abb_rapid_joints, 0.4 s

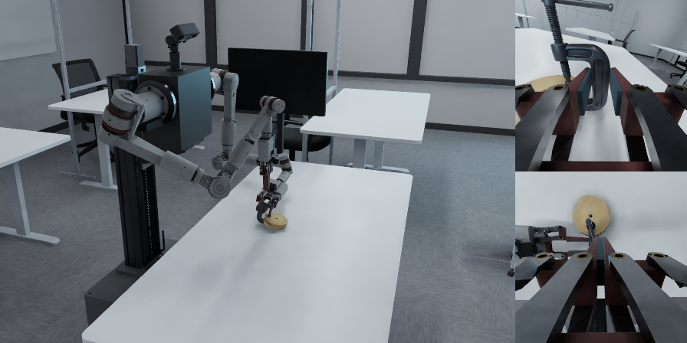R joints 151 -104 -121 -84 33 139 54, 381 -34 177, 1 0 -100, 1 -100 0, 0. L joints -84 -85 116 -107 -79 68 65, 352 -5 67, -3 -99 -14, -98 0 20, 21. Camera 954 -1671 865, -33 88 -34, 94 35 0
T_ROB_R: MoveAbsJ [151.5,-103.8,-121.5,-84.2,33.1,139.1,53.8], vmax, fine, tool0;
T_ROB_R: g_MoveTo 0.0;
T_ROB_L: MoveAbsJ [-84.0,-84.7,115.5,-106.6,-79.3,67.7,65.3], vmax, fine, tool0;
T_ROB_L: g_MoveTo 21.1;

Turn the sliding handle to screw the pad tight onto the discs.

T_ROB_R: MoveAbsJ [151.0,-103.7,-122.1,-84.0,32.7,138.5,53.9], vmax, fine, tool0;
T_ROB_L: MoveAbsJ [-84.1,-84.7,115.5,-106.0,-79.4,67.7,65.8], vmax, fine, tool0;
T_ROB_L: g_MoveTo 0.0;
